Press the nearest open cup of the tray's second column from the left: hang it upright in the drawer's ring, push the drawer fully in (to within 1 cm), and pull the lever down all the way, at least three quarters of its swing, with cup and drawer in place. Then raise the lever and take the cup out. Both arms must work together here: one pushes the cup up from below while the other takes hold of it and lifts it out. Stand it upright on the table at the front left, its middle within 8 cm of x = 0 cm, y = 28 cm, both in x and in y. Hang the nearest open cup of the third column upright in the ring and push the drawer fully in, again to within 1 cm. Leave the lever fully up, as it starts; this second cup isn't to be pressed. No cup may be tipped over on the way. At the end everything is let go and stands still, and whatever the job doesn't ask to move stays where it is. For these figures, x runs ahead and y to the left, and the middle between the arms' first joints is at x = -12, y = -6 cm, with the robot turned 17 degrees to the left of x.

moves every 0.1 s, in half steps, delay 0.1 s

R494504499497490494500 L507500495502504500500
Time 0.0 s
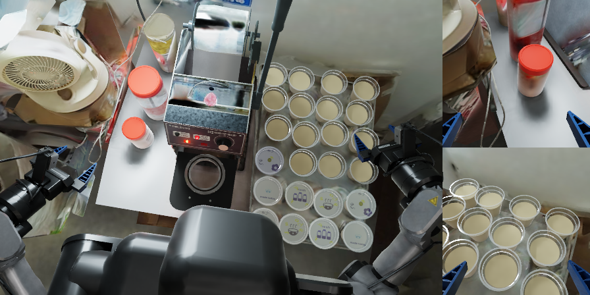C577 R609718311483559579597496524101e588701206 L398722296542556571587499450101e399698193

R487508496496482488500 L513500492502506498500
R475516491493466481500e541462488 L522502485501510496500e489476477
R464522489490452473500e553448491 L529502480503514495500e486466472
R465532483485448468500 L538506468503520494500
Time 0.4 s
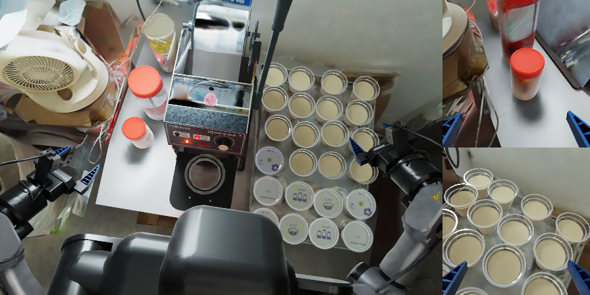C577 R605720310475563574590487542101e592697206 L401722294547554570584499445101e398696191

R461530483484446470500 L544504468505522491500
R460524489486444470500e542444522 L546502467507522491500e495480480
R460522491488444469500e542440522 L548502467507522491500e489472479
R464526487487446467500 L547506463503524492500
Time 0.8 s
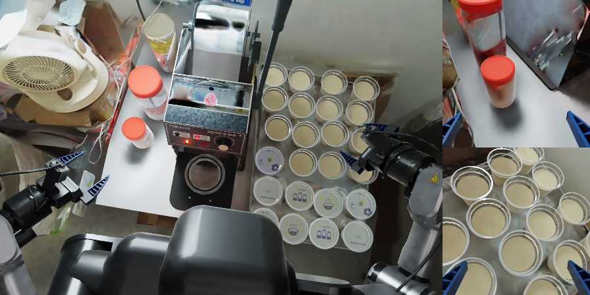C577 R597726307465576554562475574101e600687209 L410722288560547564574498432101e398693187

R462526485487444467500 L550504465505524491500
R462524489487444467500e522452539 L548502469507524493500e489482491
R460522489487444467500e520448544 L548500469507524491500e482474490
R464522489489444467500 L548504465505524491500
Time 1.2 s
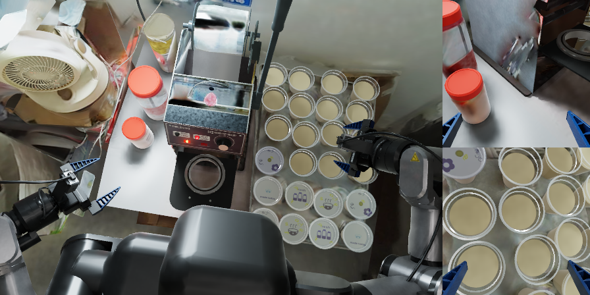C577 R590732304467588533521473594101e604679217 L420722282573541555560498420101e396690186

R462522489489444467500 L548504465505524491500
R460522489487444467500 L544502472505520493500e486482500
R456520492488444469500e496468557 L541500474507518493500e478474499
R457520494490444471500e496464555 L537502473503518494500
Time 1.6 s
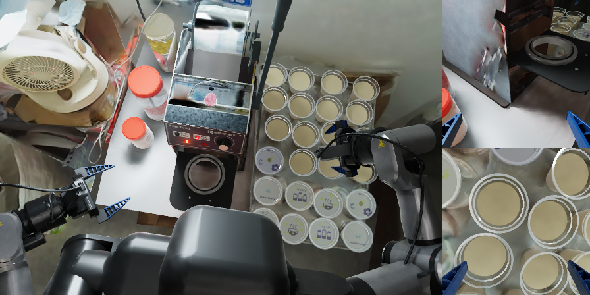C577 R582737301479597513477482596101e604674227 L430722276583534544547499412101e394688186

R467518493490446469500 L531502477501516494500
R471516492490456475500 L524500485503512495500
R473512496493466481500 L518500487504510497500e474472504
R486506498496478486500 L513500490502506498500e468464502
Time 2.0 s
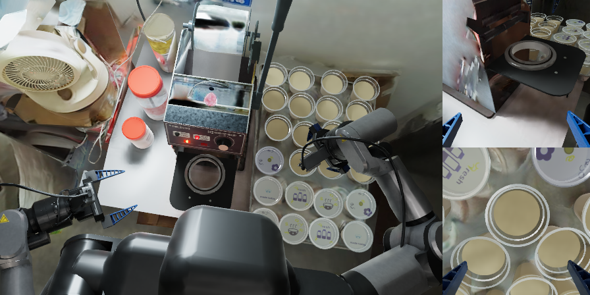C577 R576741299495600502445496583101e603669236 L435722272588530536538501407101e392686187

R490502499499486492500 L509504489498504498500
R496500501499494496500e501480508 L505502493
Re503482506 Le494492501
R502496502 Le492492501
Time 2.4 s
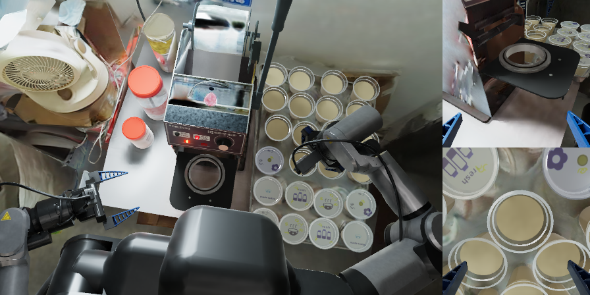C577 R574742298500600500438500578101e602666240 L437722271589529534536500407101e389682187

hold
hold
hold
R482506490 L507506493
R467512480 L514512488500502498500
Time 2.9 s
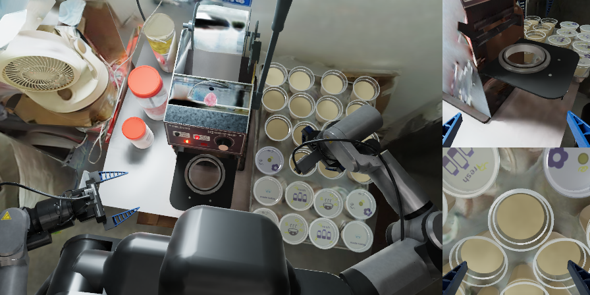C577 R574742298500600500438500578101e602665240 L437722270589529534536500407101e388682187

R458530474500500500500 L527520476501502496493
R455544470e499498504 L534526469503502494493e510496484
R464554475e497496506 L541532460503502492486e514496482
R482554484500500500500 L544536455499502492486
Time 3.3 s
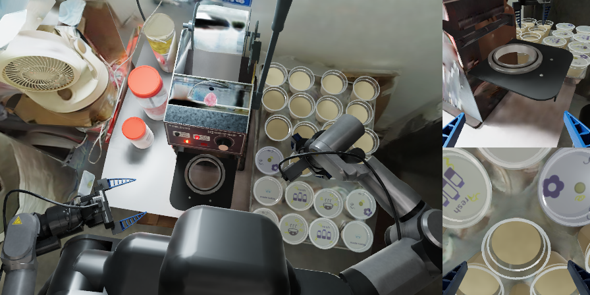C577 R566749294500600501439499579101e602667240 L443727266591525534534502406093e391682184

R493550495 L547536457501502492486
R497548492 L545534459503502492486
R501538496e495500509 L541532462501502492486
R499530496e496494513 L536528467499502492486e509502493
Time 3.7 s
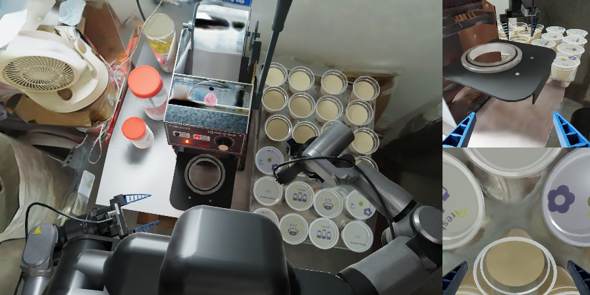C577 R564758293500600501439499579101e601669241 L451734257592520532533501406072e396684181

R514514510 L529522474501502494486e500496498
R525508519 L523518477499500496486
R523504519 L516512484500500498487
R519502518 L510508488500500498493
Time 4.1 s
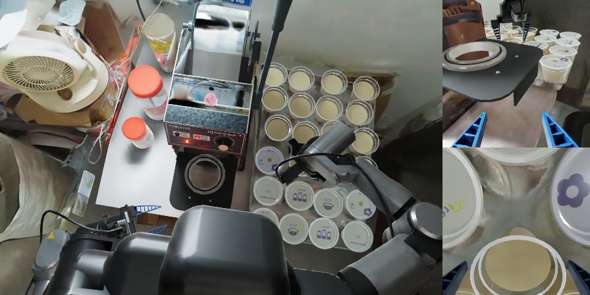C577 R567761294500600500439500579101e600668242 L457738252593516532532500405051e397685180

R508500511500500500493 L505504495
R501498506500500500493e499492508 L504502497e492496503
R496498503500500500486e499492506 Le490496503
R502500502500500500486
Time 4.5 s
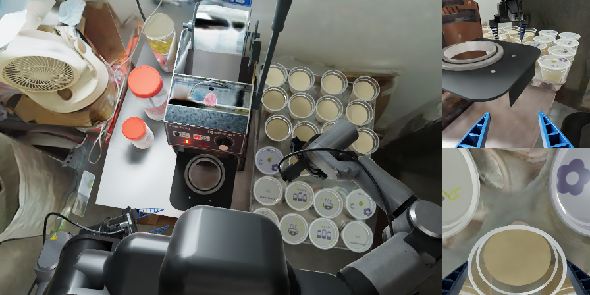C577 R569761296500600500439500579095e600667243 L458739251594516532532500405047e398685180

R502500502500500500487
R502500502500500500493
R502500502500500500493
R502500502500500500493
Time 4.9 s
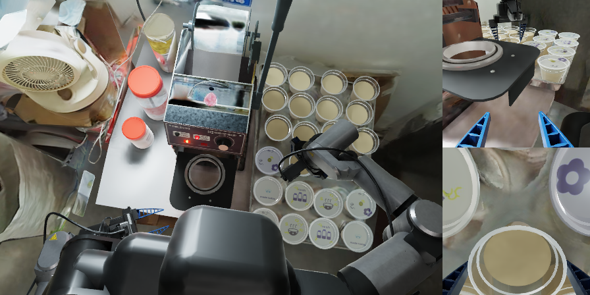C577 R569761296500600500439500579095e600667243 L458739251594516532532500405047e397685180

hold
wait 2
R500476502 L517518506
R500450500 L536534513
R499414504 L547534518
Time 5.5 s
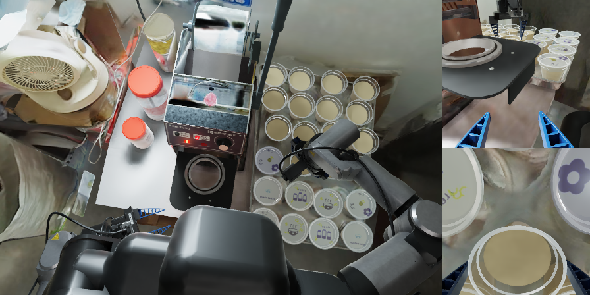C577 R569759295500600499439500579095e600665243 L460741252593516532532500405047e398686180

R499396506 L547526518
R495380505 L543516516
R490374499e512422496 L542508514
R465384481504490499490e508424497 L542504514502500500495
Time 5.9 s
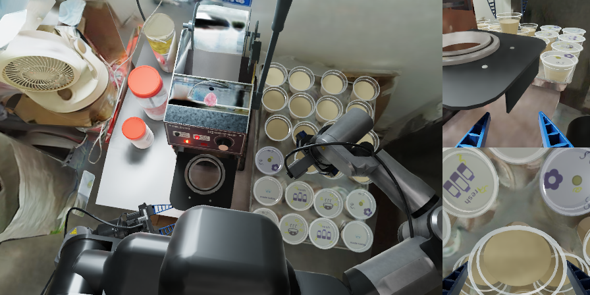C577 R568735294499600499439500579095e603654241 L469747255593516532532500405047e401692183

R446398463504480497490 L542504514502500500495
R423428440502470500490 L538504515
R413446438502464500490 L536502513
R401462431500462500490e480470529 L521498509
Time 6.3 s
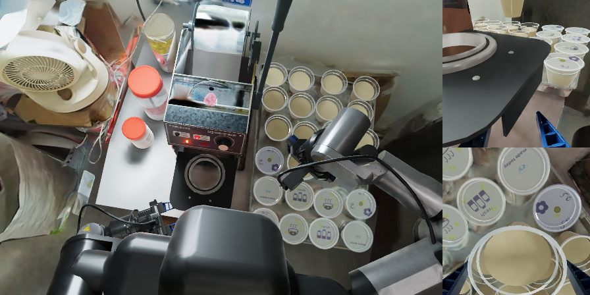C577 R556721286500600500428500570095e603645242 L476748257593516532533500405042e404695184

R396466436502464500490e470470545 L508496503
R390472451502464500490
R384478464502464500490
R377486489502470500490
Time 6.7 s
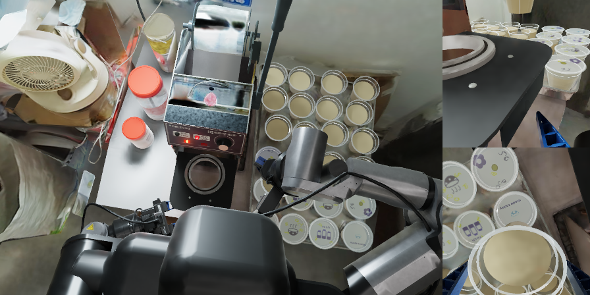C577 R535715274499600500414500551095e596641252 L477748258593516532532500405042e404695184

R376492507500474500490e393482590
R392496519500478500490e399476571
R410496521502482498490
R437498515502488498490
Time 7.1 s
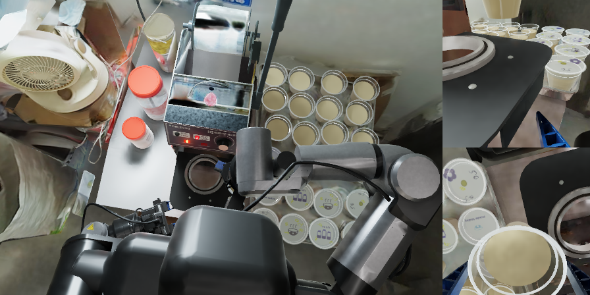C577 R512713276499600500407499536095e578639267 L478748258593516532532501405042e404696184

R457500510500492500490
R483500506e478476505
R494500503e490474499
R502498502
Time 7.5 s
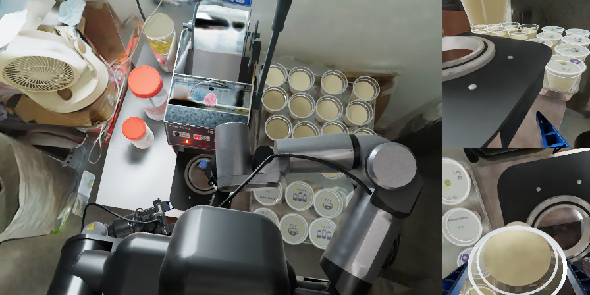C577 R505713277499600500405499531095e569638271 L478748258593516532532501405042e404696184

hold
hold
hold
R475500506502498500490
R447500513
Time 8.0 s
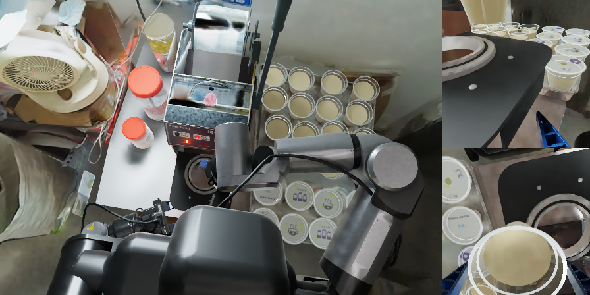C577 R504713278500600500405500532095e566636272 L478748258593516532532501405042e404696184

R422504519500494500490
R410508523500494500490e406480519
R436536519e425486513
R466560519
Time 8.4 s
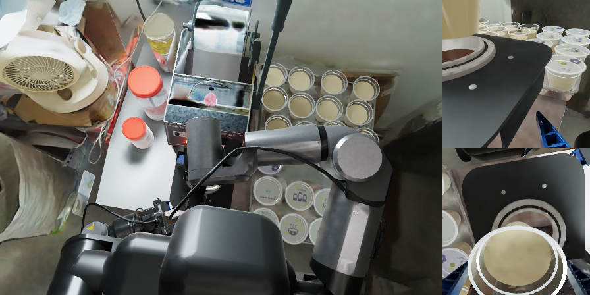C577 R489715281499600500404499529095e555636275 L478748258593516532532501405042e404696184

R493570511
R499566504
R502554500e486508502
R499546496e484500502
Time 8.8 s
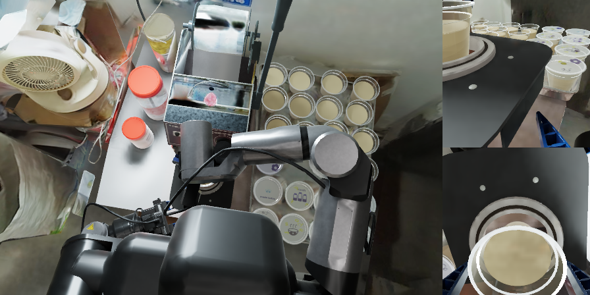C577 R487728284499600501404499529095e550639276 L478748258593516532532501405042e404696184

R502536500
R500534502
R500520498
R499508496
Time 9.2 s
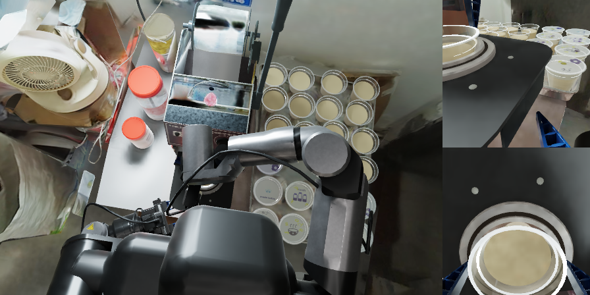C577 R487734284500600501404499528095e548640277 L478748258593516532532501405042e404696184

hold
hold
R500502498500498500514
R500502498500498500507
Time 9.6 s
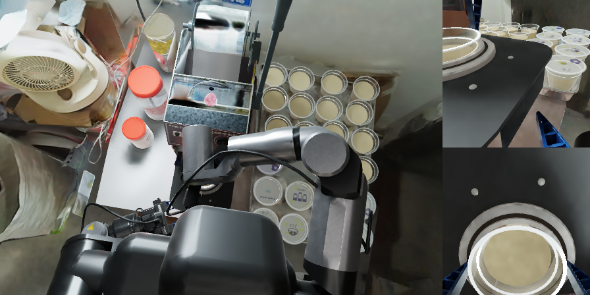C577 R487735284500600501404499528095e548641277 L478748258593516532532501405042e404696184

R500502498500500500506
hold
hold
hold
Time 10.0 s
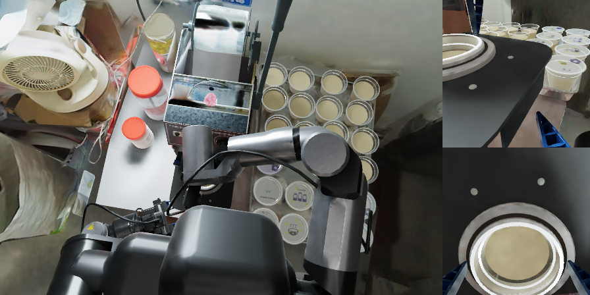C577 R487735284500600501404499528100e548640277 L478748258593516532532501405042e404696184

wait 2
R499474496
R499446494
R509416493 L500500500500500500493
R523402489500502500500 L500500500500500500493
R564418483496512503500 L504500526500500500486
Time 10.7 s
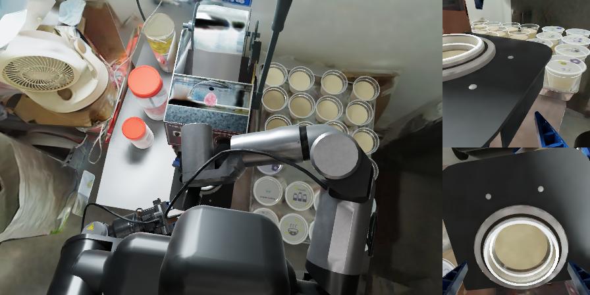C577 R488724281500600499404500529100e552635275 L478748258593516532532501405038e404696185

R598440476494522503500e606450461 L509500549500500500487
R612458476492526503500e612458452 L513500575500500500491
R603462484494524503500 L512502585
R580468493494518503500 L513502593
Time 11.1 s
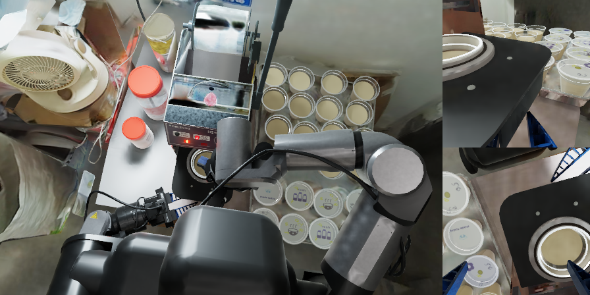C577 R506712276497600495409500542100e569626268 L480747269594516532532499405024e403701192

R558472496496512503500 L513502593
R540474500491518509496 L511500579
R536474501486526518500 L509500565
R546462508480538527489e577502431 L507502548
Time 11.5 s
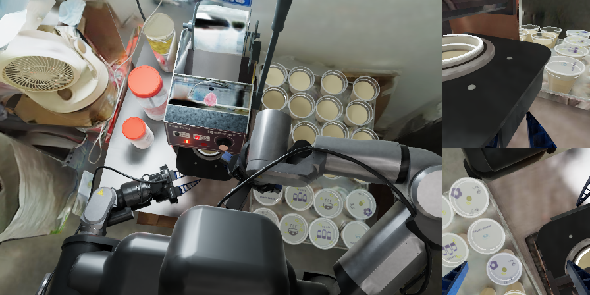C577 R517707275491599490415498552098e583624259 L482747285594516532532500405024e403707206

R554452513475546536491e581504418 L505502536e510514529
R560444522475552538486 L504502526e511512523
R560442524473552538490 L504502526
R555436529473550536486 L502500516
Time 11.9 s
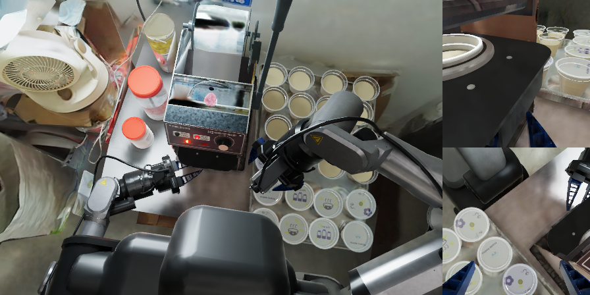C577 R527697277462590479437491577083e597626245 L483748292594516532532500405023e404709211

R551434533473552536490 L501500508
R542432539473550538486
R538432543473550538490
R532428552482544543492
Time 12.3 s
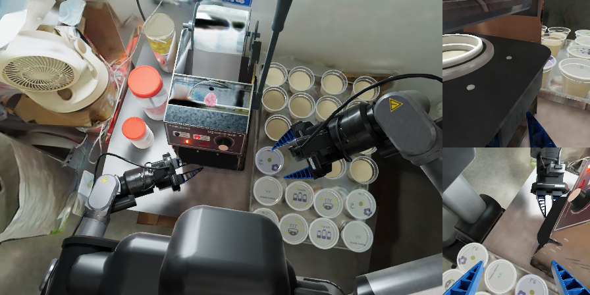C577 R535683283433572481469496595066e604629235 L484748293594516532532500405023e404710213

R526426557491542548500
R519422566497540551500
R514420573499540553500
R505416582500538555500
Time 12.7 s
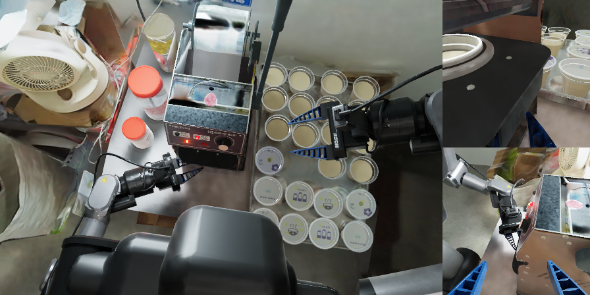C577 R538667295409542500499497600061e606631231 L484748293594516532532500405023e404710213

R502416585500538555500
R496416587500538555500
R494418584500536555500
R493420580499534553500
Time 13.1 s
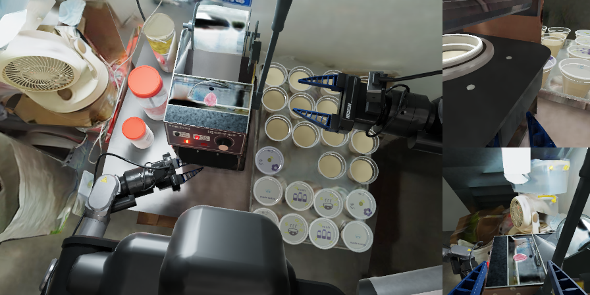C577 R538648313404503527527502596061e607635230 L484748293594516532532500405023e404710213

R493422578499534551500
R493434564498528543500e503534506
R493448549499522535500e501536508
R498464533499514524500
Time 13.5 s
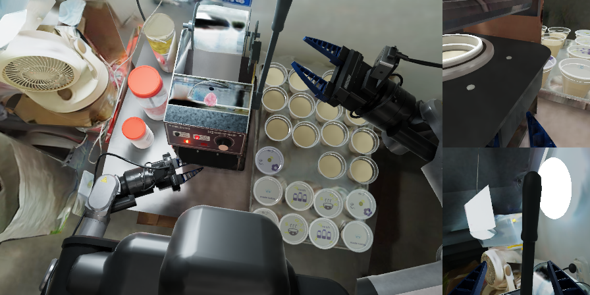C577 R537632330418471550547516587061e608640231 L484748293594516532532500405023e404710213

R497480519500508514500
R499488508501504506500
R498494500
hold
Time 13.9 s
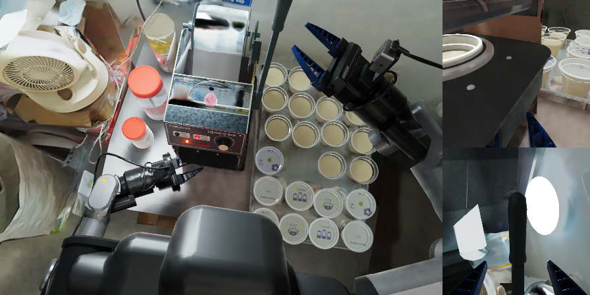C577 R537629332422466553549520585061e608643232 L484748293594516532532500405023e404710213

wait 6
R484492512500500500494
R467484525500500502494
R457478526502500502492
R459478526502500500495
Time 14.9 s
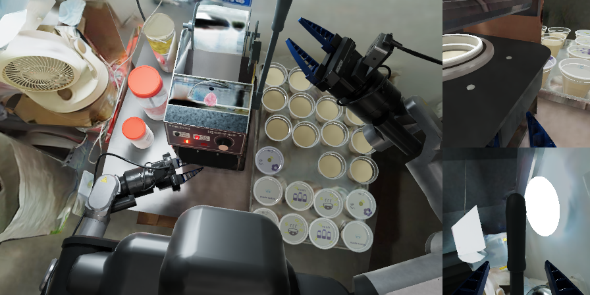C577 R532627336422466553549520585054e606644236 L484748293594516532532500405023e404710213

R465480523502500500489
R469482521502498500491
R474486516500498500488
R478488515500500500492
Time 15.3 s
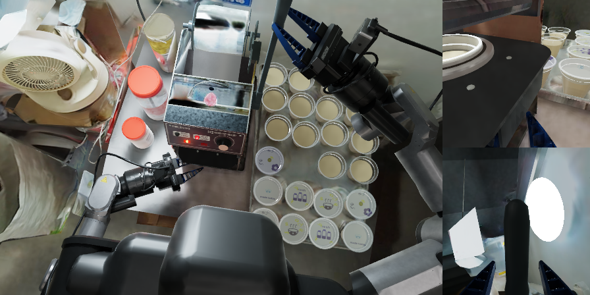C577 R526624340422465552549520585043e604644241 L484748293594516532532500405023e404710213

R487494510500500500488
R494498503500500500488
R500500500500500500488
R500500500500500500488
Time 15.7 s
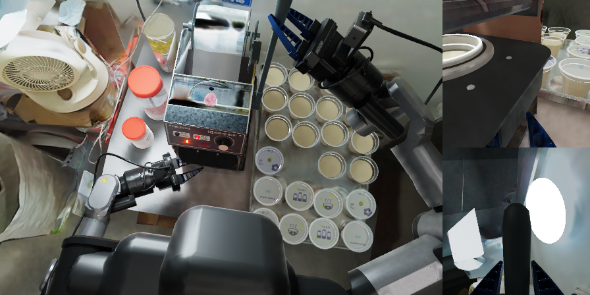C577 R524623341422465552549520585027e603644243 L484748293594516532532500405023e404710213

R500500500500500500488
R500500500500500500494
R500500500500500500494
R500500500500500500494
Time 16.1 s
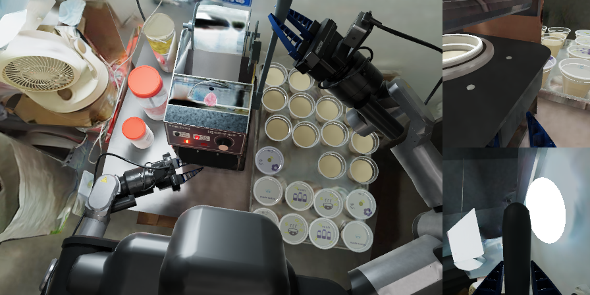C577 R524623341422466553549520585026e603644242 L484748293594516532532500405023e404710213

R500500500500500500504
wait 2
R498498486506500499500
R494494471514500498500
R489492437526500496500
R485490409536498495500
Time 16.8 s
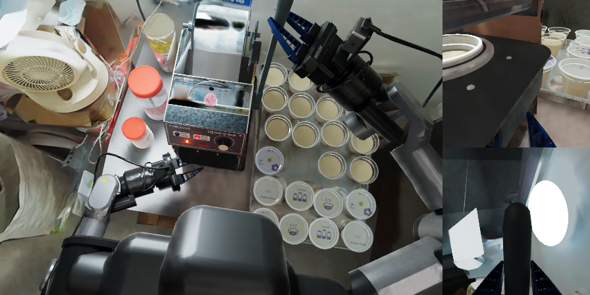C577 R523622337422463551550513586026e604645240 L484748293594516532532500405023e404710213

R482498387542496494500
R479506378546498494500
R481520377548498493500e517536449
R481530379546498494500e514538454
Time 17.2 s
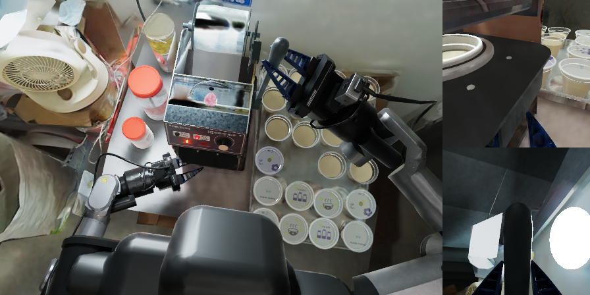C577 R519622316420453537550483585026e608649232 L484748293594516532532500405023e404710213

R482542383546498494500
R482552385545498492500
R483564391545498492500
R484572397545498492500
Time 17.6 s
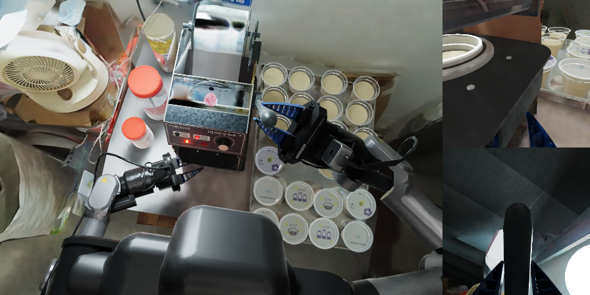C577 R516630292417448519547451573026e610655224 L484748293594516532532500405023e404710213

R485582407546498494500e497554476
R486590413546500494500e493562479
R489598425544500494500
R491602433543500492500
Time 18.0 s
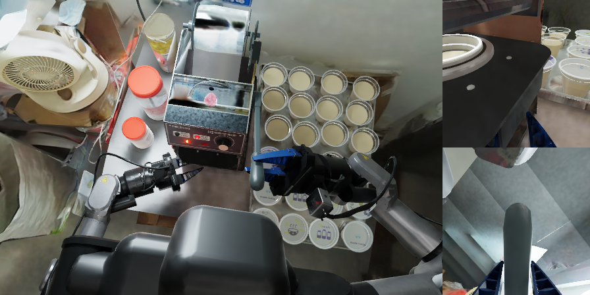C577 R512646272414449500543426551026e609664220 L484748293594516532532500405023e404710213

R493598449539500492500
R494592460535502493500e481556491
R497566478524502497500e484546490
R499544490512502498500
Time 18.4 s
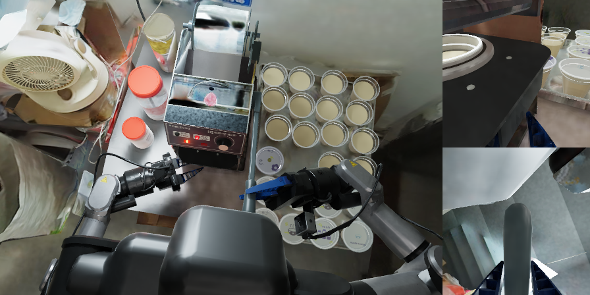C577 R510664261412455485539413528026e606673219 L484748293594516532532500405023e404710213

R500522498
R500512502
R503494510492502499500
R504480516486502500500
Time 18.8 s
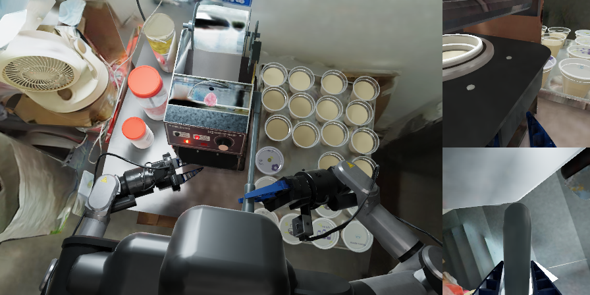C577 R510667260412456484539411525026e606676219 L484748293594516532532500405023e404710213

R506446531474502504500
R508420545465502507500
R511406561459502508500
R512402573454502506500e512470496
